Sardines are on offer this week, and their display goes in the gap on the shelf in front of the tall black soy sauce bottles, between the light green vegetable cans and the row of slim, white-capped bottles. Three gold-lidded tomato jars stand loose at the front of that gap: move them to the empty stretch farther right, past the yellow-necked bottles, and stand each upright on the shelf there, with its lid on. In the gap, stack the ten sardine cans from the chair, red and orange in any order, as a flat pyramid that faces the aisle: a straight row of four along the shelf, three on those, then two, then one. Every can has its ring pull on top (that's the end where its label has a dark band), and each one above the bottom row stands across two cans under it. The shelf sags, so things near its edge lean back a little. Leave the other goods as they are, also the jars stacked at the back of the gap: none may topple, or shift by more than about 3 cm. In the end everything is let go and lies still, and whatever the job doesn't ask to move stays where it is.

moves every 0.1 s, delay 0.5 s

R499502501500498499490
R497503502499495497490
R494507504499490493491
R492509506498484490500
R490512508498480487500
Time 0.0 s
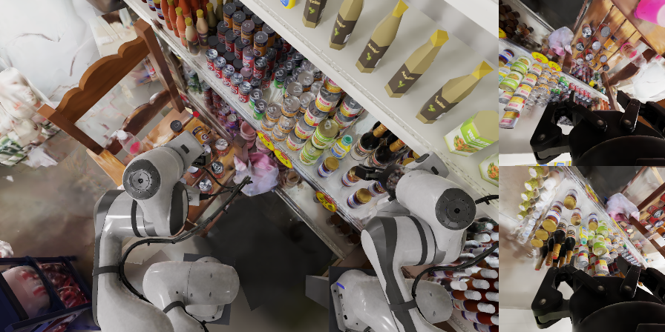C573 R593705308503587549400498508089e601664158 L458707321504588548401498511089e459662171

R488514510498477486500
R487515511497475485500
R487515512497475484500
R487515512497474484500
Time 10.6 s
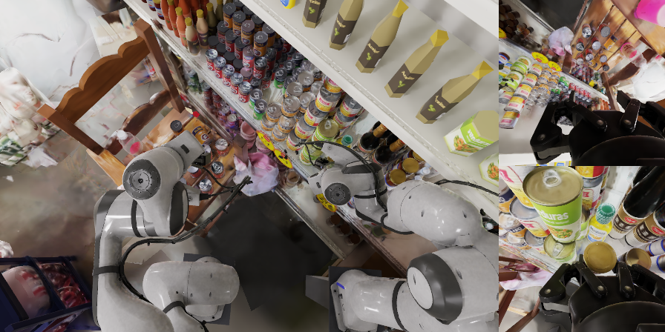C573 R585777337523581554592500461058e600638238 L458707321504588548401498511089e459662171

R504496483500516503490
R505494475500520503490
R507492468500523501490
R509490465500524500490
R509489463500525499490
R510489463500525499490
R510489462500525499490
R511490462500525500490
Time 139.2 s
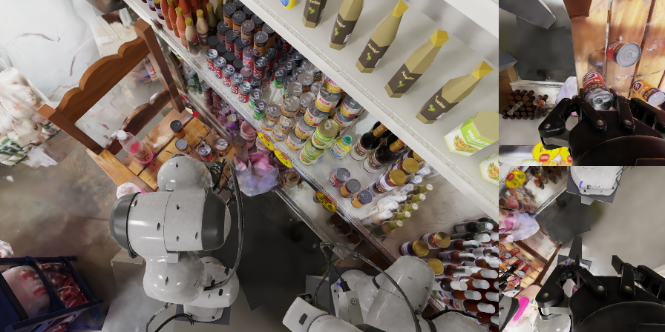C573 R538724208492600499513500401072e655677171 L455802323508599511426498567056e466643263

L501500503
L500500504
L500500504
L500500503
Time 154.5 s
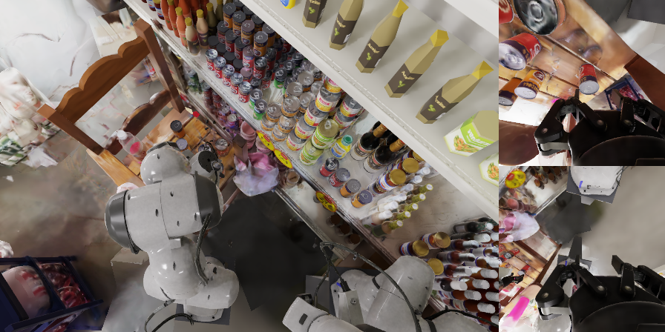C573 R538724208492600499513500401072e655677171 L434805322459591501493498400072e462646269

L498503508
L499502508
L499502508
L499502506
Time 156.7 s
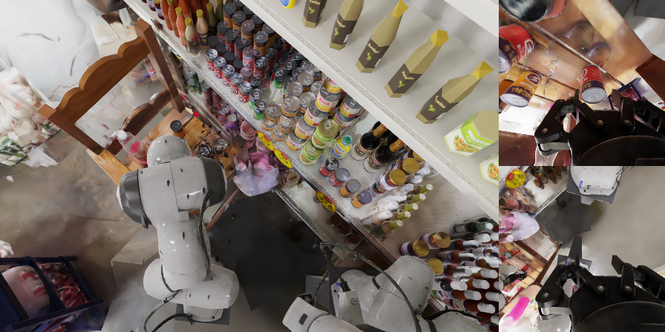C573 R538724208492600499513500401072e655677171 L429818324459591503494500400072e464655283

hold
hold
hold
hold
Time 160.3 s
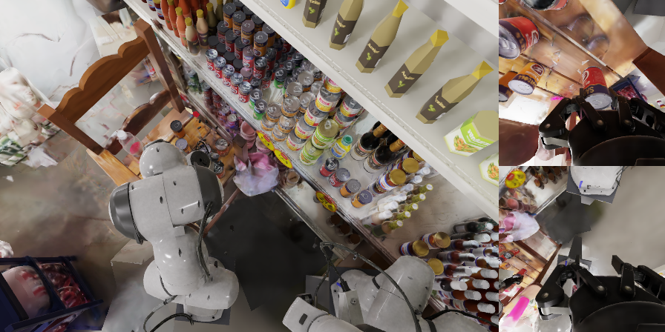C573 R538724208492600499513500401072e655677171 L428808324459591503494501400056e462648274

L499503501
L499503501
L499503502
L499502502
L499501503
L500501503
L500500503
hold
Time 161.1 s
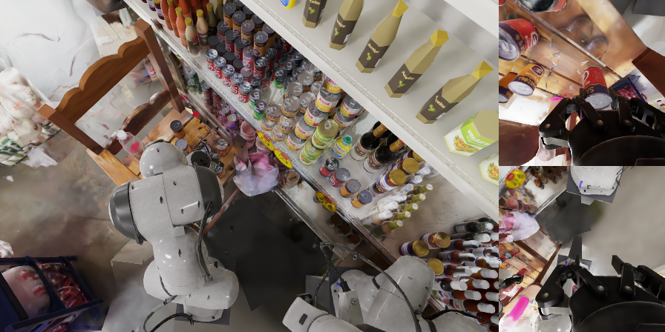C573 R538724208492600499513500401072e655677171 L428808324459591503494500400056e462648274

hold
hold
hold
hold
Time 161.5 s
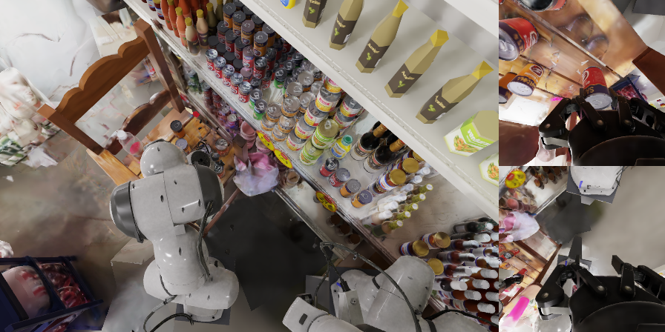C573 R538724208492600499513500401072e655677171 L428808324459591503493500400056e462649274

L513495498500504500490
L525490497500509500490
L538484494499513500490
L545477492499517500490
L545472489499519500490
L543468488500520501490
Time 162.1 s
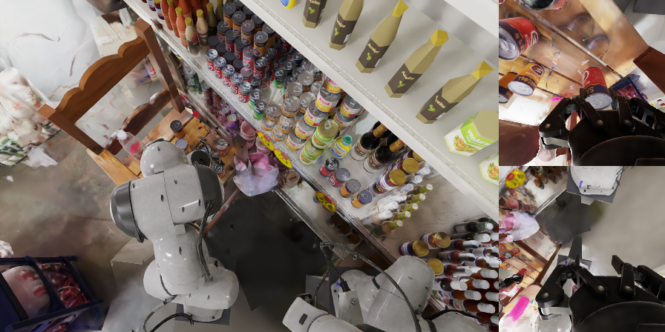C573 R538724208492600499513500401072e655677171 L428808325459591503493500400056e463649274

L541467486500520501490
L541466486500520501490
L528472488500516502490
L528473488500515502490
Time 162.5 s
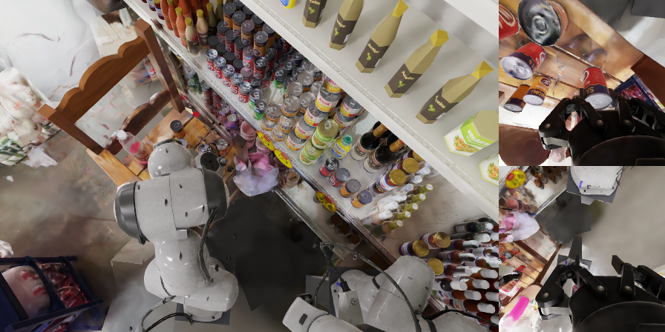C573 R538724208492600499513500401072e655677171 L440806325461592507481499402056e465647270

L530473488499516502490
L537472487499518502490
L529476489499514502490
L530476488500514501490
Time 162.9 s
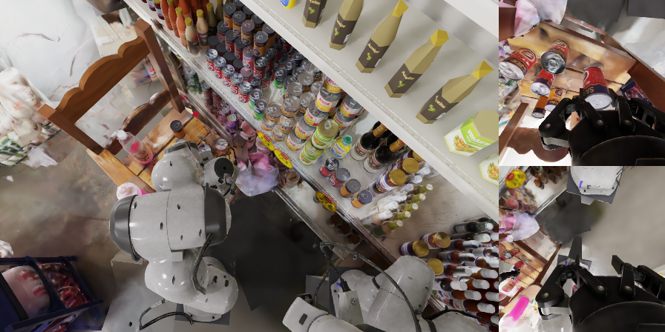C573 R538724208492600499513500401072e655677171 L454800323463592514464500407056e466642261

L531475488500515501490
L536473488499517501490
L527477489500514502490
L529476489500515502490
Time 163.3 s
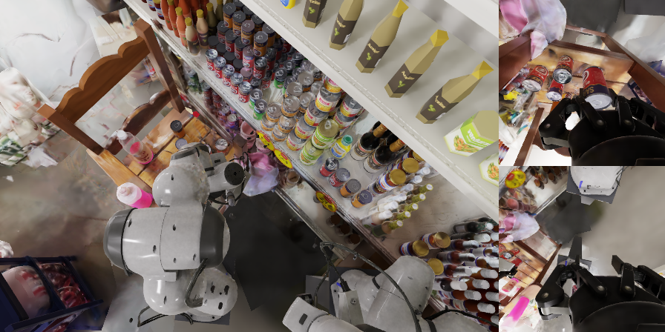C573 R538724208492600499513500401072e655677171 L463796322465592518452499412056e466640254

L530475489500516502490
L535474488499517502490
L527477490500514502490
L528477490500514502490
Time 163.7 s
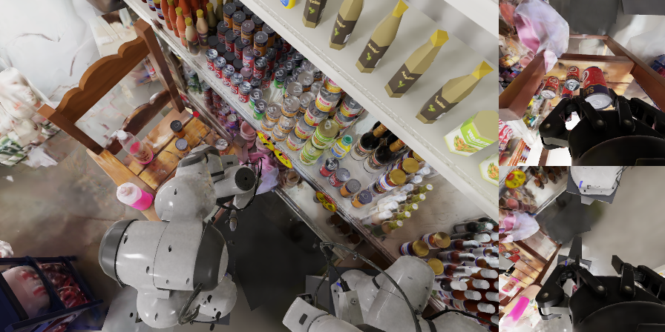C573 R538724208492600499513500401072e655677171 L475790320469592523439499420056e465638246

L530477490500516502490
L535475489499518501490
L526479491500514501490
L527479491500514502490
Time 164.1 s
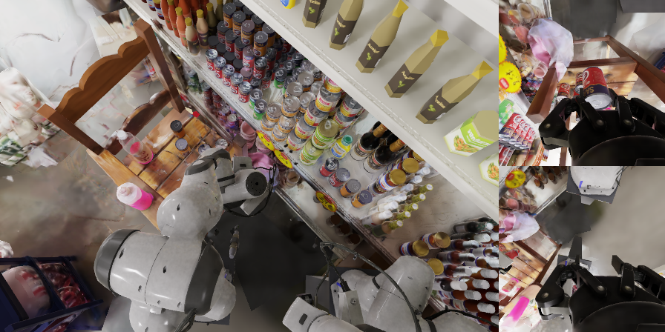C573 R538724208492600499513500401072e655677171 L484786319472592526430499429056e465637241

L530479491500515502490
L536478491500517502490
L528481494500514502490
L530481496501514502490
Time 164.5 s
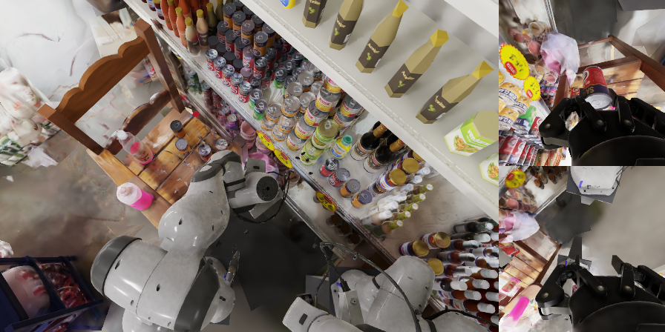C573 R538724208492600499513500401072e655677171 L495781317476593529420499439056e463636236

L532481497500515502490
L539480497500517502490
L530483498500514502490
L532484498501514502490
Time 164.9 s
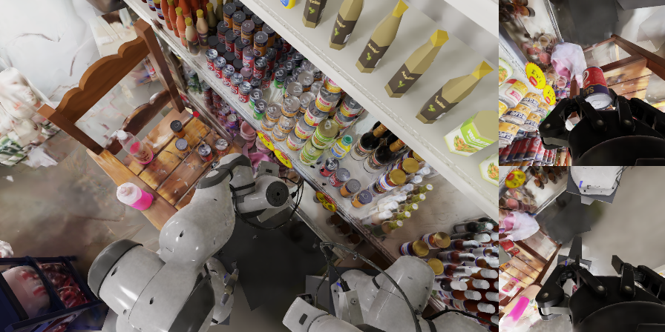C573 R538724208492600499513500401072e655677171 L507776314481593532412499453056e462636232

L534485498500515502490
L540485498500517502490
L532488499500514503490
L535490500500514503490
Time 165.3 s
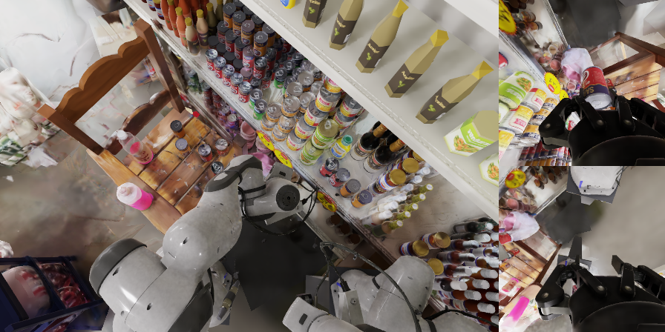C573 R538724208492600499513500401072e655677171 L517773313486593534407499464056e462636232

L537492500499515503490
L543491500499517503490
L535493501500514502490
L537494501500514502490
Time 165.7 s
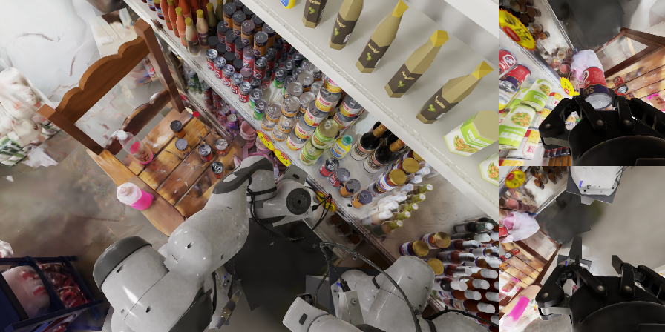C573 R538724208492600499513500401072e655677171 L527769312491593536403500477056e463636232

L540494500499515502490
L547494500499517501490
L539495501499514501490
L540495501500515501490
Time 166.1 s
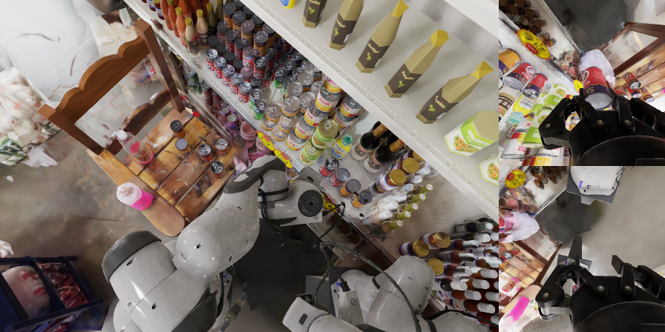C573 R538724208492600499513500401072e655677171 L539766311496593536400499491056e465636234

L542495501500516501490
L548494501499518501490
L539495501499514500490
L541496501500514500490
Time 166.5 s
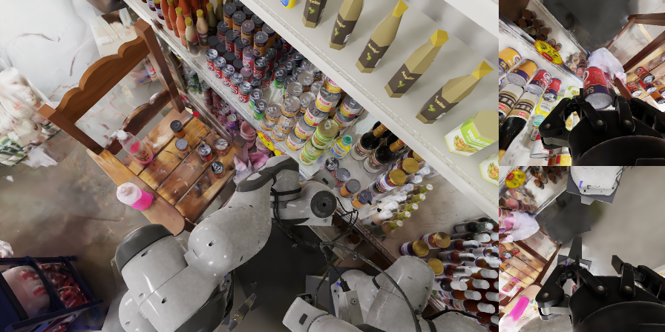C573 R538724208492600499513500401072e655677171 L550765310500593536400498504056e469636236

L543496501500515500490
L548495501500517501490
L539495501500514501490
L541495502500515501490
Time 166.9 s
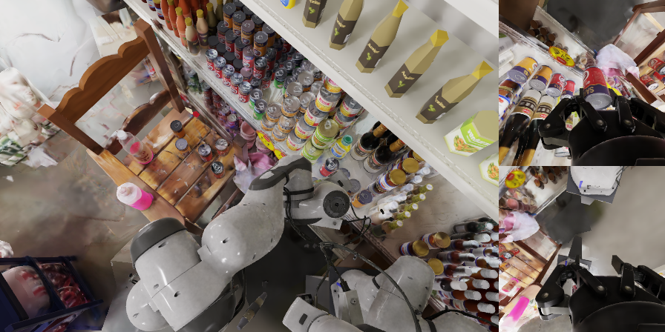C573 R538724208492600499513500401072e655677171 L561763309505593535402498519056e474637238

L543495501499516501490
L548494501499518500490
L540496502500514500490
L541497503500514500490
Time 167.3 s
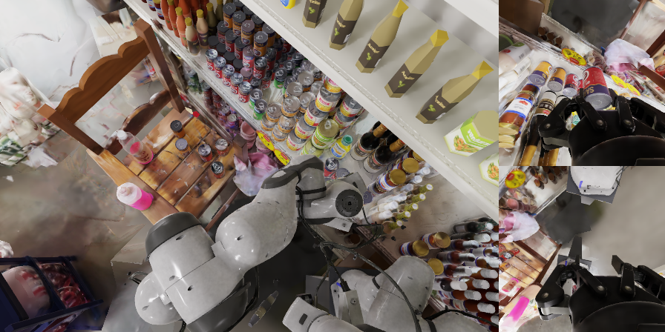C573 R538724208492600499513500401072e655677171 L573761308510594534405498532056e480638241

L544499503500514500490
L549498503500516500490
L550505506500513500490
L547510509500510500490
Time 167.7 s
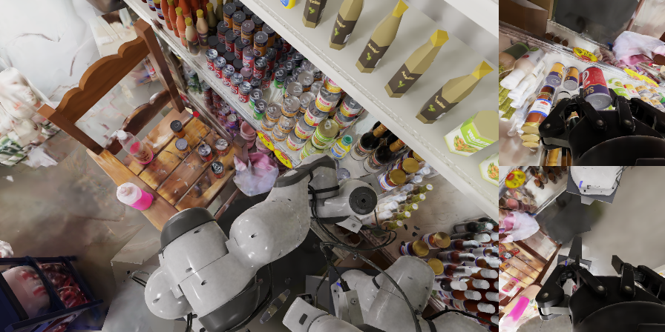C573 R538724208492600499513500401072e655677171 L585760307514594531411499545056e485640243

L541514511500507501490
L533516511500505501490
L526516511500504501490
L519514509
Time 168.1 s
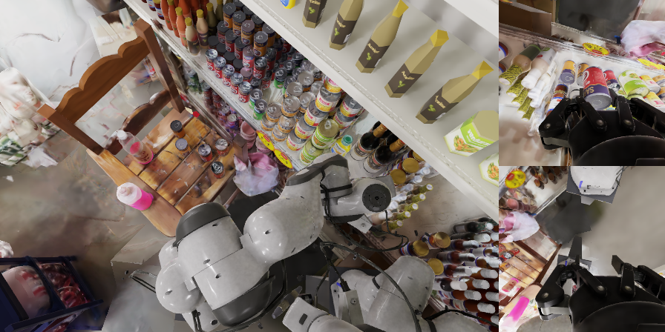C573 R538724208492600499513500401072e655677171 L597759307519594529417499556056e491642246

L515511508
L512507507
L509506505
L507506505
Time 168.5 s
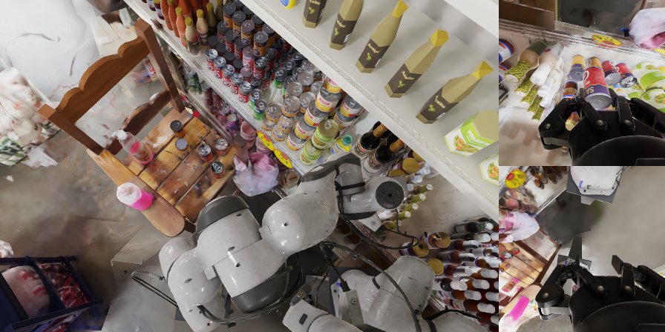C573 R538724208492600499513500401072e655677171 L608763308520594528421499561056e500647250

L505507504
L505508504
L504507504
L504504505
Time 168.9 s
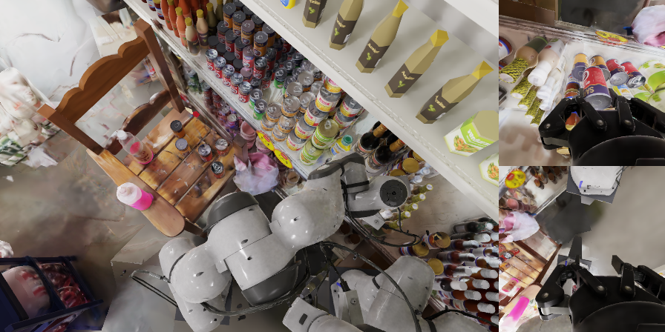C573 R538724208492600499513500401072e655677171 L611766309520594527421499561056e503650252

L503501505
L502501505
L502501505
L502501505
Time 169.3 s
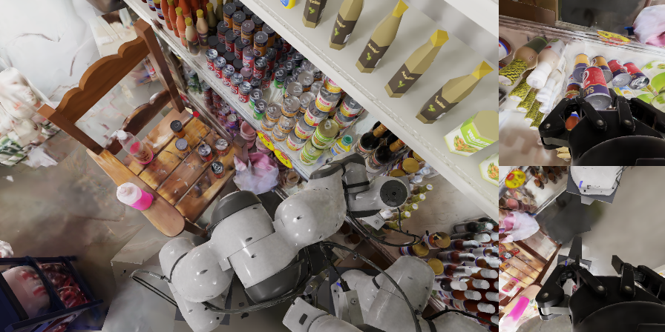C573 R538724208492600499513500401072e655677171 L612769309520594526421499562056e505651253

L501501505
L501501504
L500500504
L499500503
L498500503
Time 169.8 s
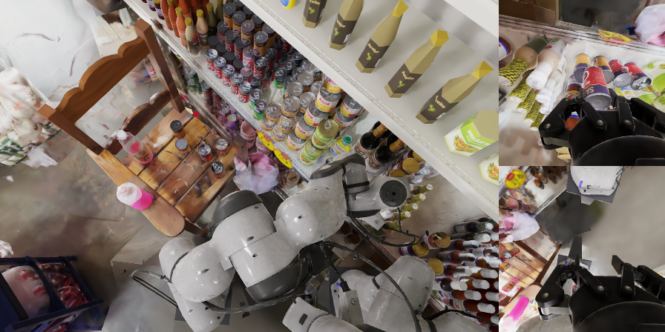C573 R538724208492600499513500401072e655677171 L612769309520594526421500562056e505651253

L498500502
hold
hold
hold
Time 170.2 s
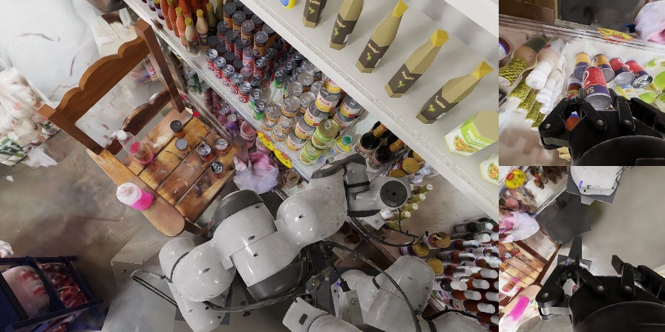C573 R538724208492600499513500401072e655677171 L613769310521594527422499563056e506651253

hold
hold
L499500499500500500516
L499500499500500500516
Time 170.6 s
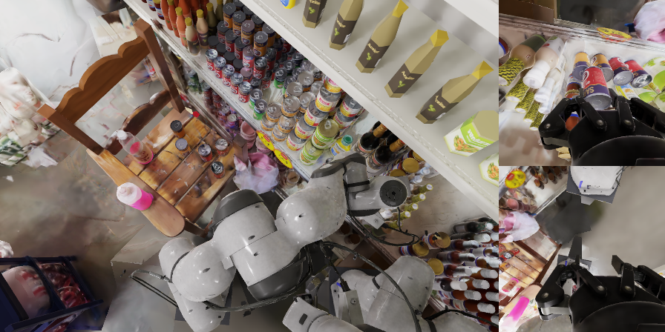C573 R538724208492600499513500401072e655677171 L613769310520594527422499563056e506652253

L499500499500500500516
L499500499500499500509
hold
hold
hold
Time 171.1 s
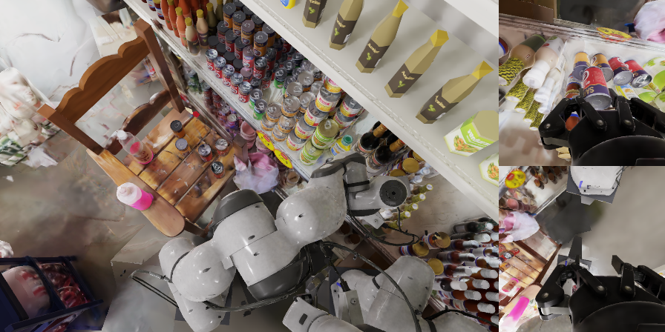C573 R538724208492600499513500401072e655677171 L613769311520594528422499563063e506652253

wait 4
L498493497
L497485496
L490471494500501500500
L483458491
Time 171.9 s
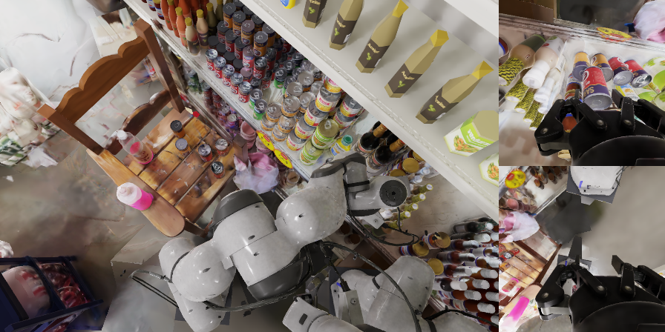C573 R538724208492600499513500401072e655677171 L613769311520594528422499563072e506651253

L467467494499504501500
L455480498499507501500
L445495501498509501500
L456502500498508500500
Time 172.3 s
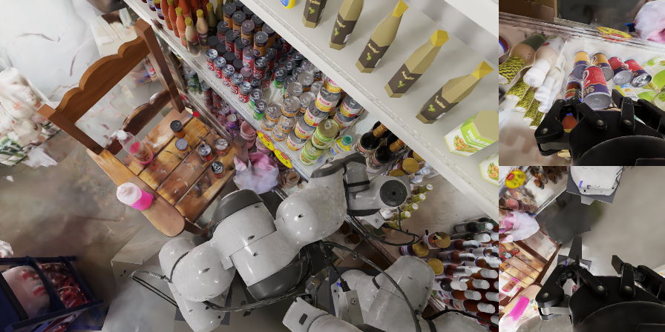C573 R538724208492600499513500401072e655677171 L613768311521594528422499562072e505651253

L458505500498509499500
L459506500498510499500
L455507501498510498500
L464504500499508498500
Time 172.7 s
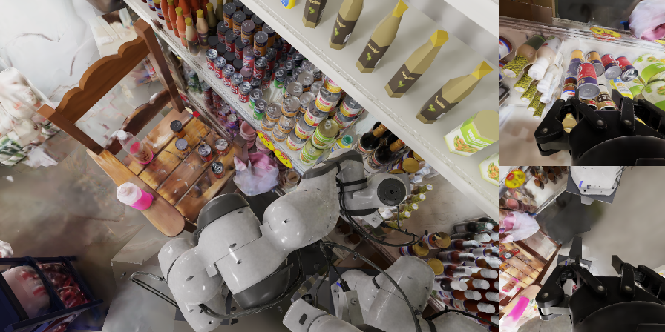C573 R538724208492600499513500401072e655677171 L605760312522593529424498565072e497646250

L462503501499508498500
L460503501499509499500
L455504503499510499500
L464502503500509499500
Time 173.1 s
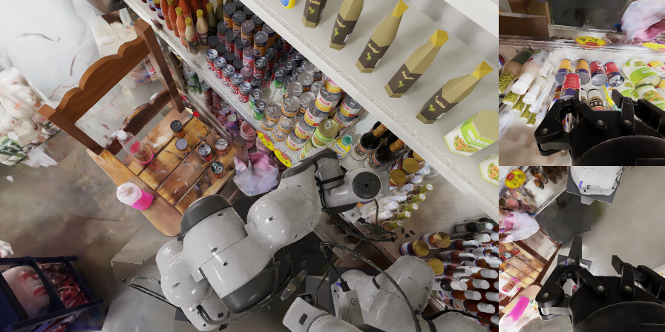C573 R538724208492600499513500401072e655677171 L593763314524593527429498570072e491643249

L462502504501509498500
L461503503501509498500
L456505504501510498500
L464503503501508499500
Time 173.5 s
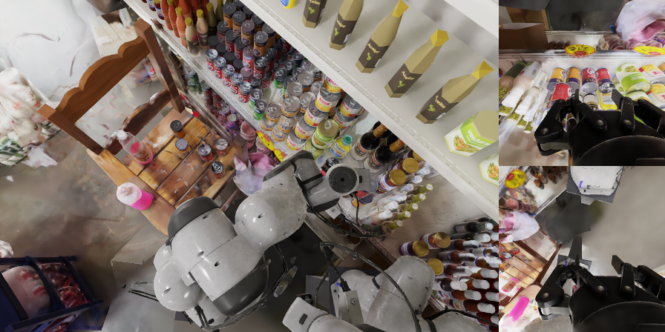C573 R538724208492600499513500401072e655677171 L581766317527593524434500575072e487641248

L463503504501509499500
L462503504501509498500
L458504506501510498500
L466503504501508499500
